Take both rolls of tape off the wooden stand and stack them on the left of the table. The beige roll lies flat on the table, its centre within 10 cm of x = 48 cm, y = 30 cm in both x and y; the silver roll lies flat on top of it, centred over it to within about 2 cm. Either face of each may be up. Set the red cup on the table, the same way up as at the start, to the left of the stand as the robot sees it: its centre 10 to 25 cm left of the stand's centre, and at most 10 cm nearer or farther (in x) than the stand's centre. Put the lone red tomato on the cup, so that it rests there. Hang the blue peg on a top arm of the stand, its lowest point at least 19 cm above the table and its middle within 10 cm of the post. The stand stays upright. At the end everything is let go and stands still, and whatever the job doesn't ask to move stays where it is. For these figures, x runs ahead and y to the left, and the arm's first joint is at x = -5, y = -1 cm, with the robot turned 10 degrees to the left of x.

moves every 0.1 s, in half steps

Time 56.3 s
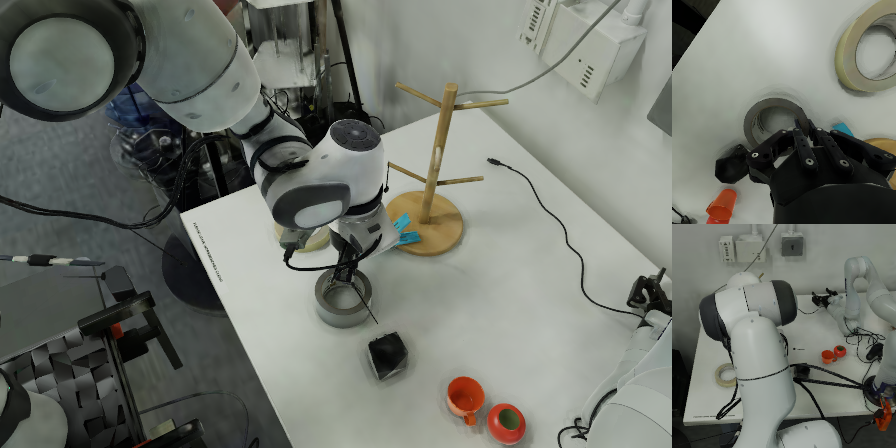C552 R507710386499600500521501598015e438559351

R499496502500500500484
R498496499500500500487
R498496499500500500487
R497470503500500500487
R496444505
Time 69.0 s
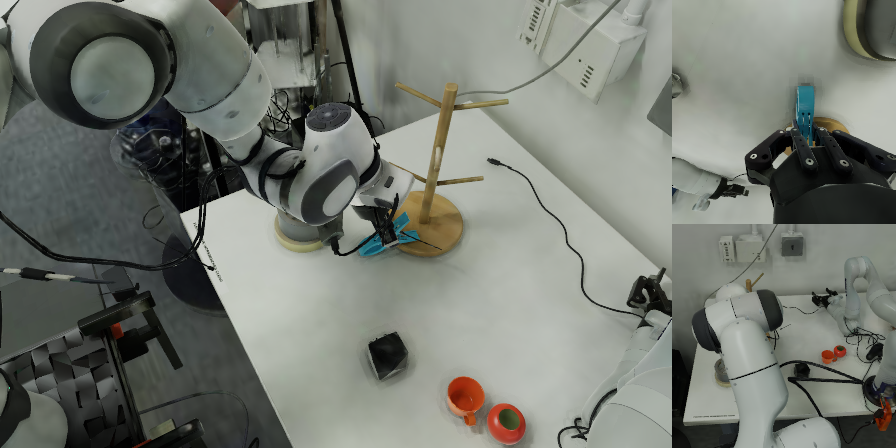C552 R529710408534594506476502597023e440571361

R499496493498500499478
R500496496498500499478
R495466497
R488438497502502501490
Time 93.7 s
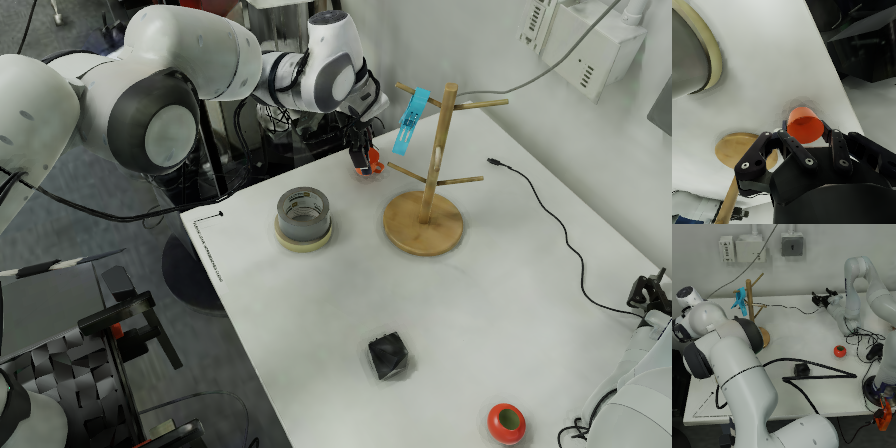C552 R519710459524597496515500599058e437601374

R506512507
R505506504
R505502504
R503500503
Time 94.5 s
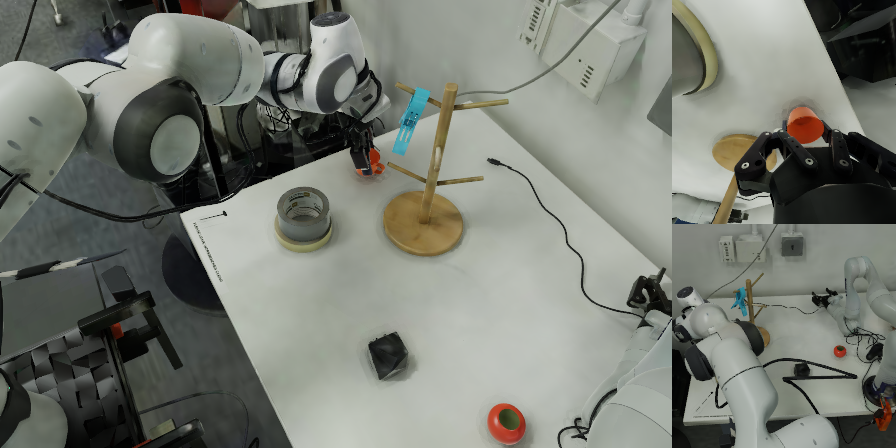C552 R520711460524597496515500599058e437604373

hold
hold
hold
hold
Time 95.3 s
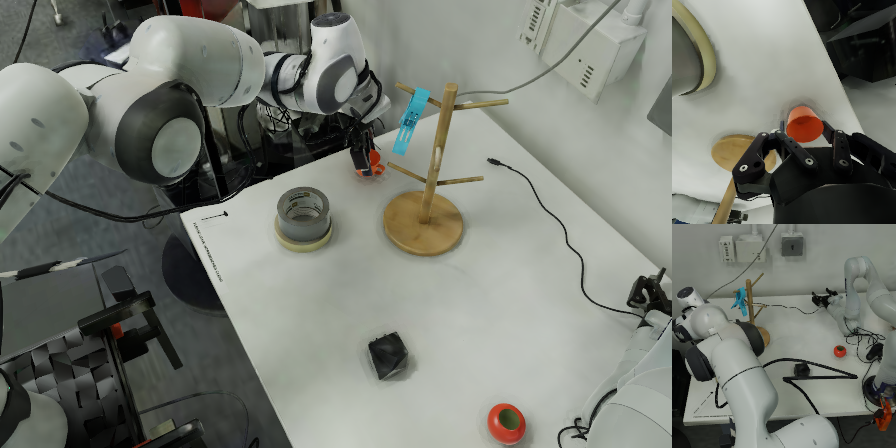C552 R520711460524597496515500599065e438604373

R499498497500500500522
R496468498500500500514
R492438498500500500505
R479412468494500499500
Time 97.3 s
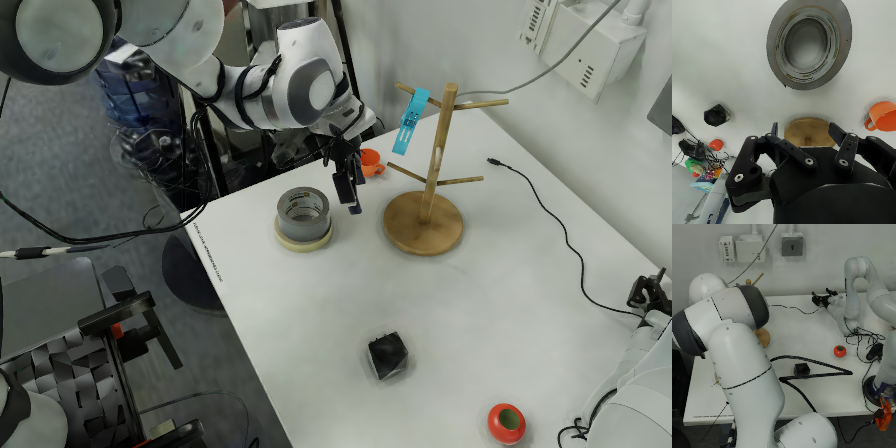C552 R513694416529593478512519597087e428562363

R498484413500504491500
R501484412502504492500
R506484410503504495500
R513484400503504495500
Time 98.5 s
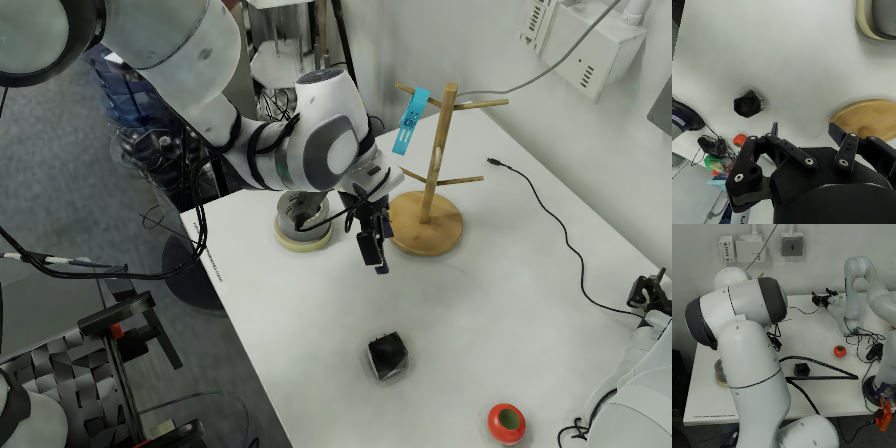C552 R525693384532592477517518597087e432555354

R522490429508502497500
R526490424508502497500
R526490424508502497500
R532490416508504497500
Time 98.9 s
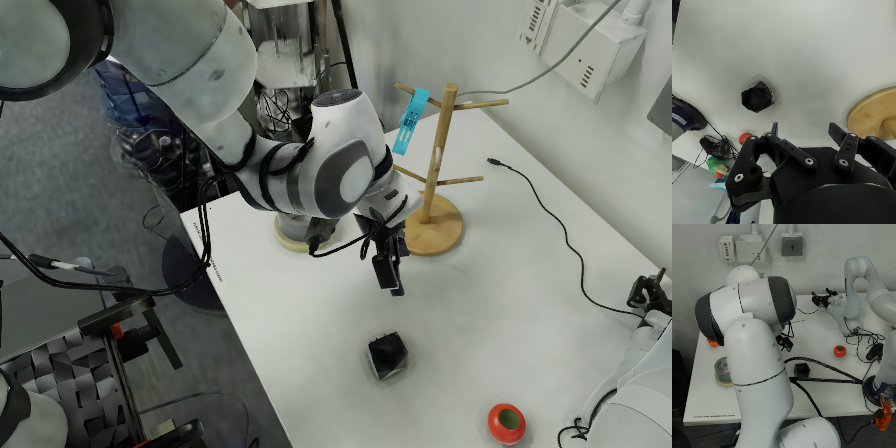C552 R531694373532592478519516597087e435555350

R523490431508502497500
R526492428508504497500
R527494427509504495500
R533496418511506496500
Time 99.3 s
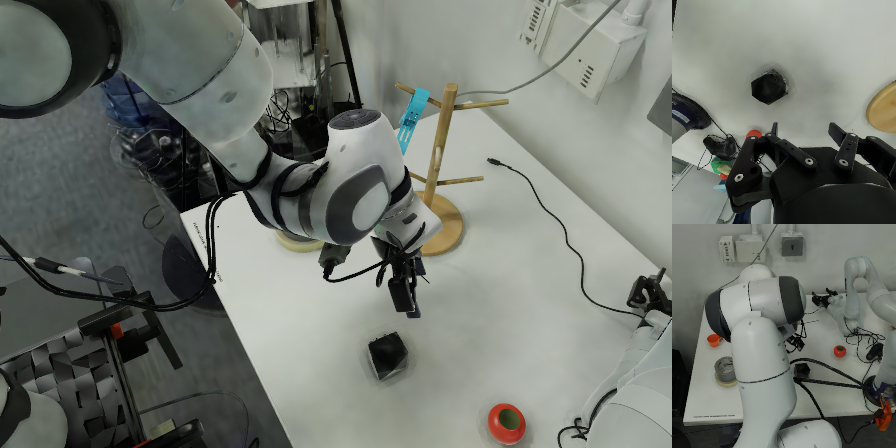C552 R537694363532592479521514597087e439555346

R524496434508504497500
R528498429509506495500
R531502433511506496500
R537506425511508496500
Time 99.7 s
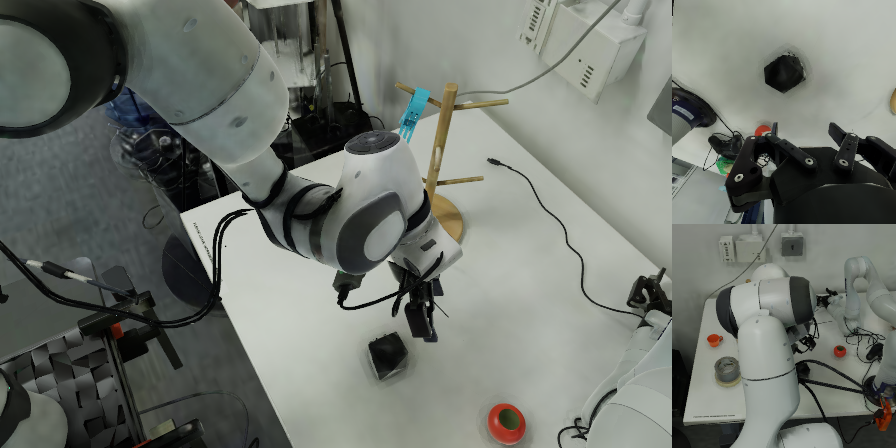C552 R542693353533592480524512596087e442555342

R528508440511506496500
R532510440511508496500
R537510440511510496500
R546510433511510494500
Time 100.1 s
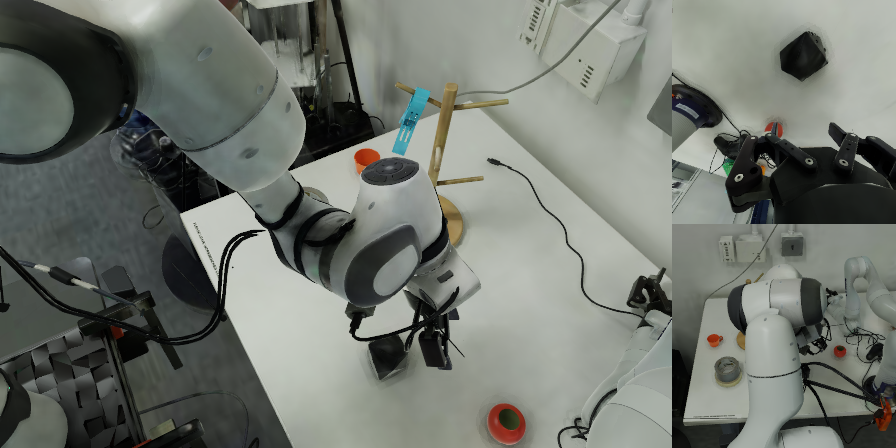C552 R547694342533592481528510596087e446556337

R539508450511508494500
R543510445511508494500
R543512445511510494500
R545510446510510493500
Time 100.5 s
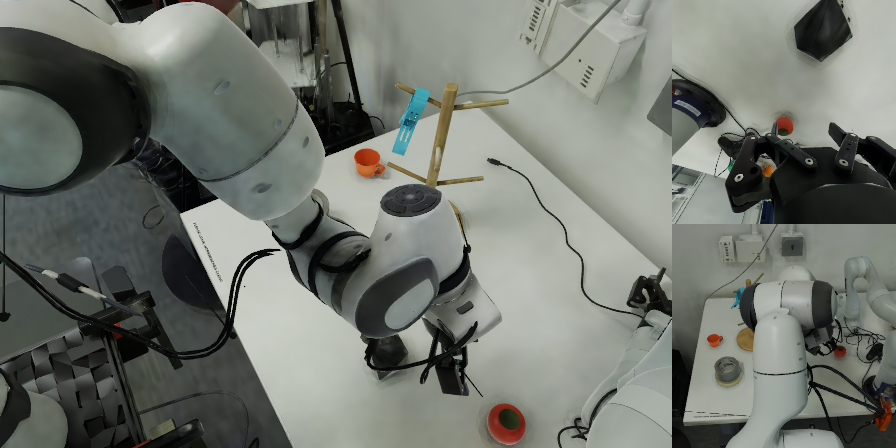C552 R553695333534592482532507595087e450558332

R544510448510510493500
R533508467507506494500
R528508473507506494500
R525508479507506494500
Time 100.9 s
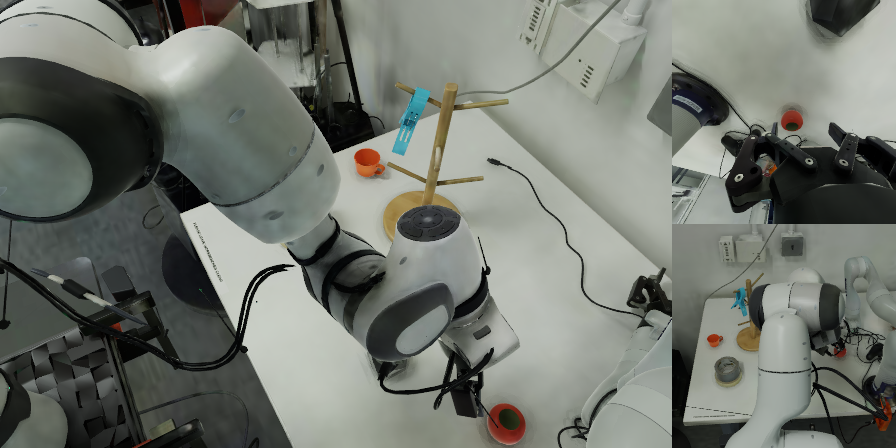C552 R557696327534592482535505594087e453560329

R523506480509506495500
R523506480509504495500
R520504481507504494500
R518504480506504496500
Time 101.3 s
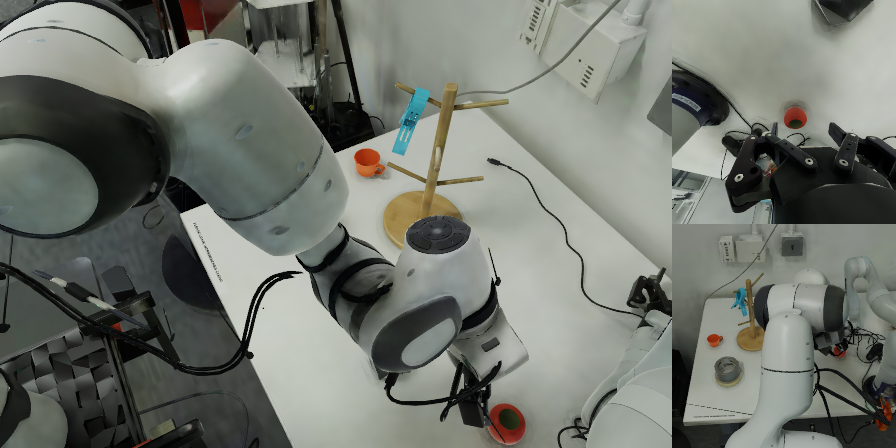C552 R560696324534592483537503593087e454561327

R516504483506504496500
R516504483506504496500
R515504487506504496500
R511504490504502495500
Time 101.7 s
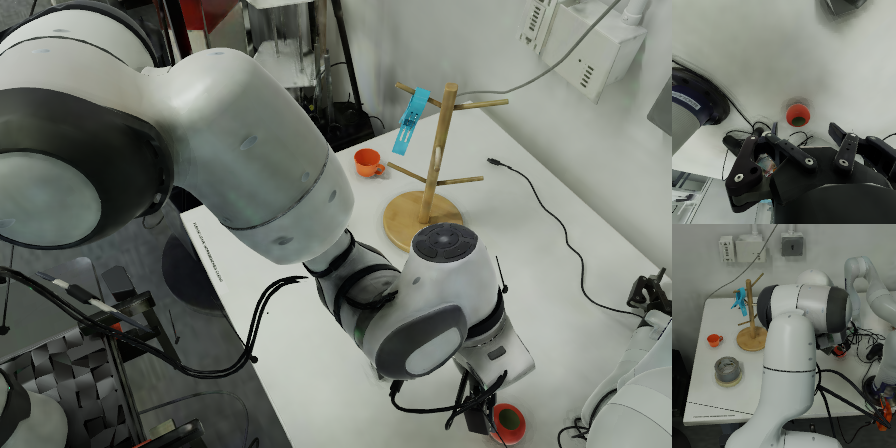C552 R561696322535592483538502593087e455561325

R509504495504502495500
R505504498504502495500
R505502498504502495500
R505502498504502495500
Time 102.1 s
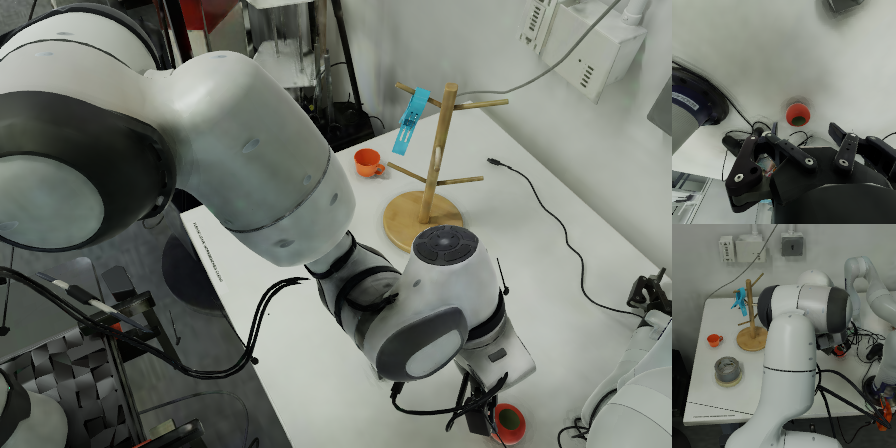C552 R562697322535592484538501592087e455562325

R503502497
R502500496
R500500496
R498498495
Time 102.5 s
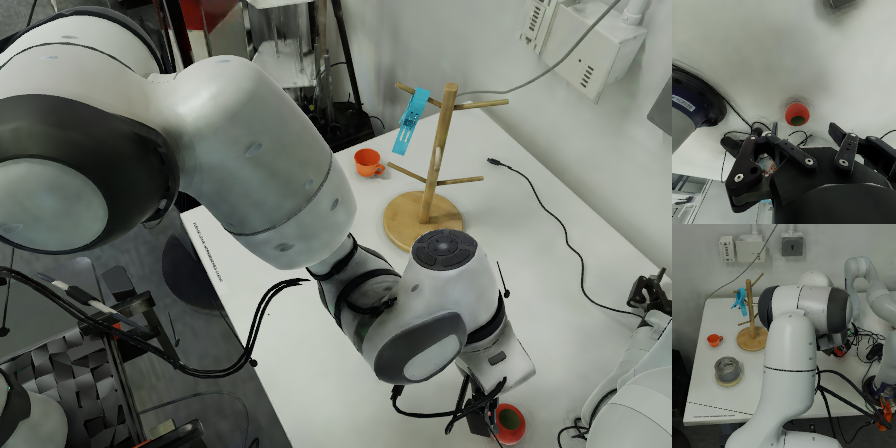C552 R562697322536592485539500592087e456562325

R497498497
R497498497
R496498498
R496498498
R496500500
R496500500
R506518496
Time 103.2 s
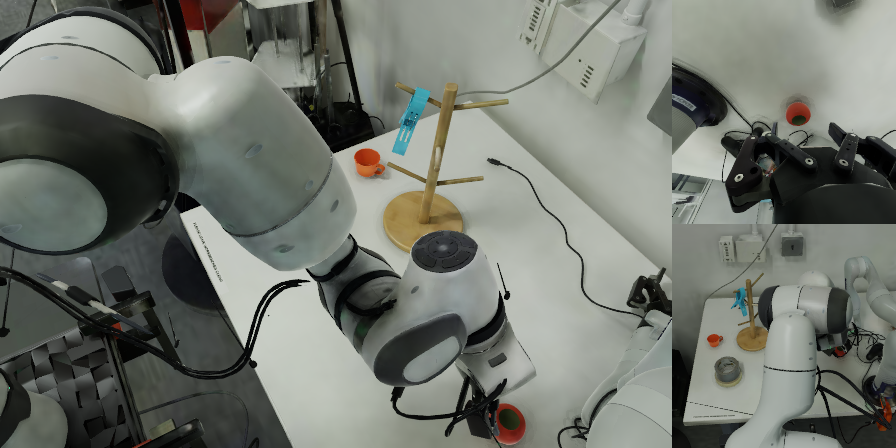C552 R562697321536592485539500592087e456563325

R515536491
R525550489
R532556488
R537554491
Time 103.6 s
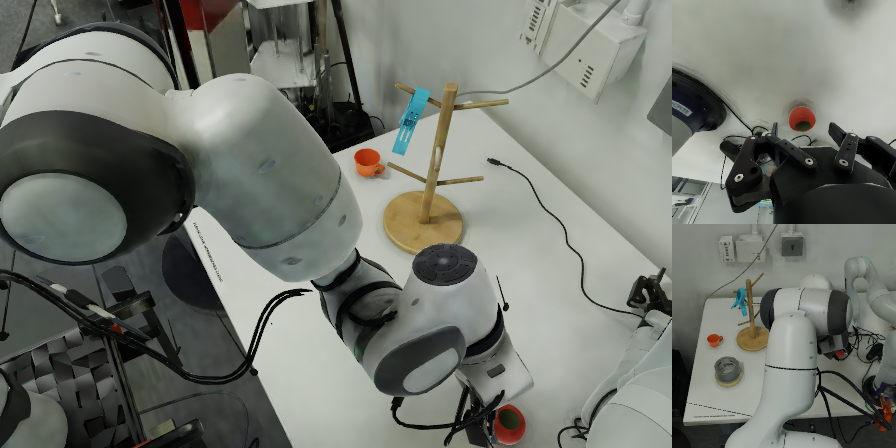C552 R563703319536592484539500592087e458566325

R537548495
R533532500
R530526503
R527522504
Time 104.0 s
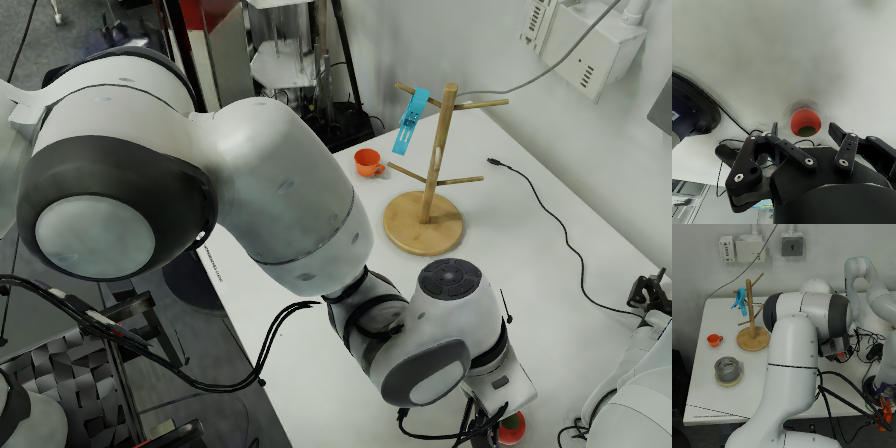C552 R565707318536592484539501592087e461571325

R524522505
R524524505
R524526505
R524526505
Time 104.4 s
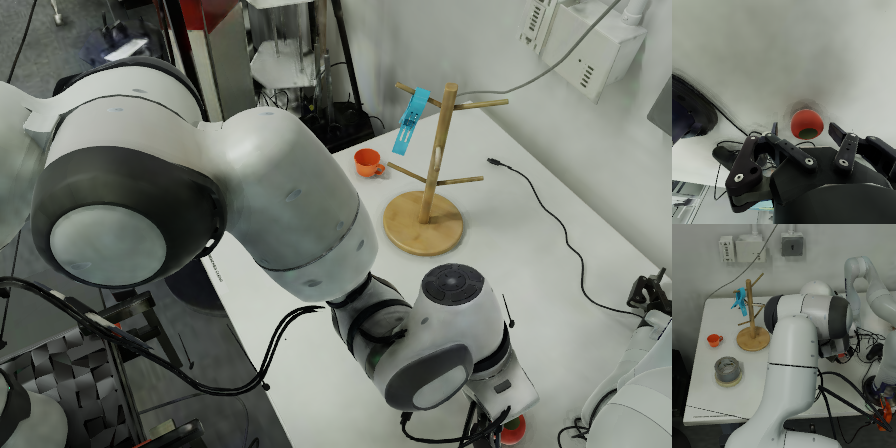C552 R566709317536592484539501592087e462573325

R522520506
R519514507
R518510508
R516506509
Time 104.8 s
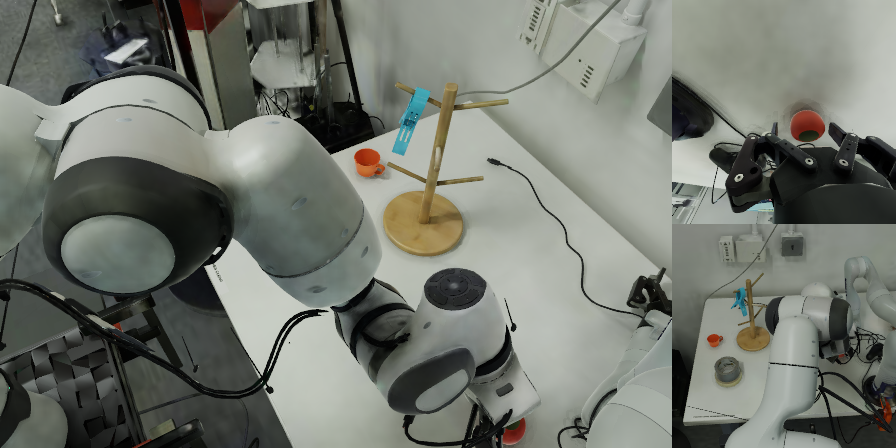C552 R567711317536592484539501592087e463575325

R512506508
R507504503
R504504502
hold
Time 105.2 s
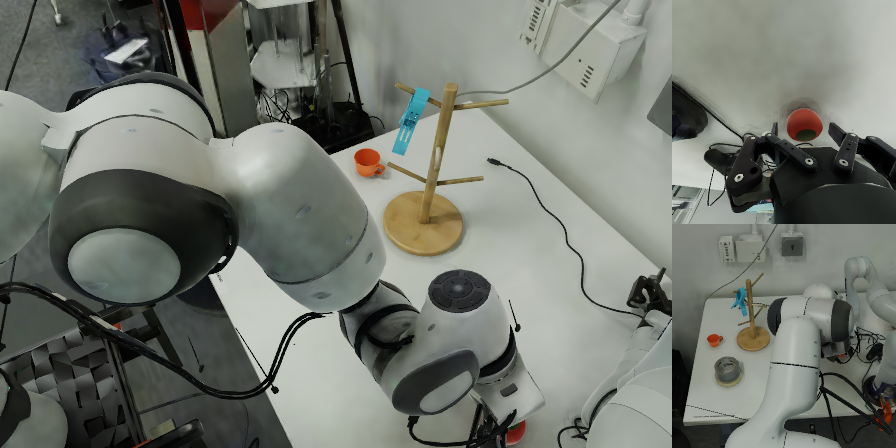C552 R569712318537592485539499592087e464576324

hold
R496500500
R496498498
R496498498
R496498498
R496498498
R496498498
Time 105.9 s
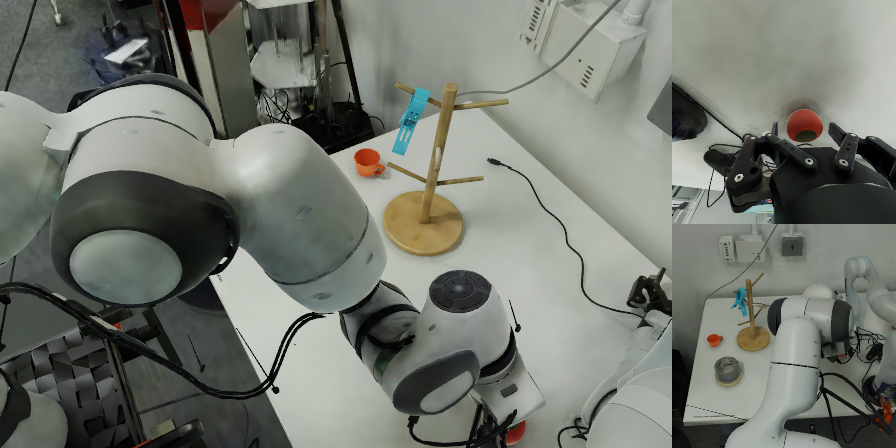C552 R569712318536592485539500592087e464577324

hold
hold
R497496501499500502460
R497496501499500502460
R499496502500500500460
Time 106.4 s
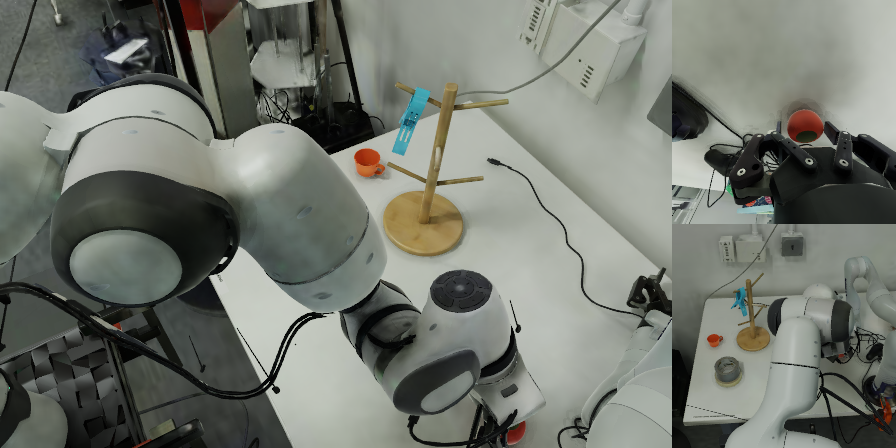C552 R569712318536592485539500592071e464577324

R499494502500500500460
R499496502500500500460
R497496503500500500460
R497498503500500500460
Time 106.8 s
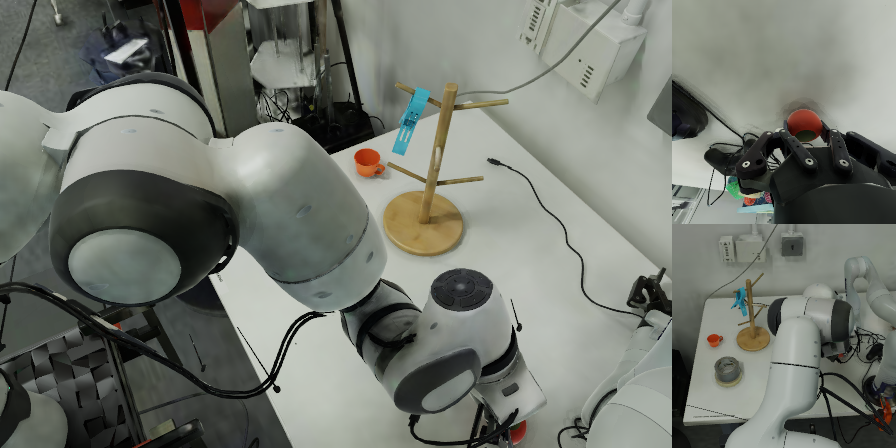C552 R569712318536592485539500592054e464576324

R496498500500500500460
R489468506500500500460
R482438511
R458418544502498501490
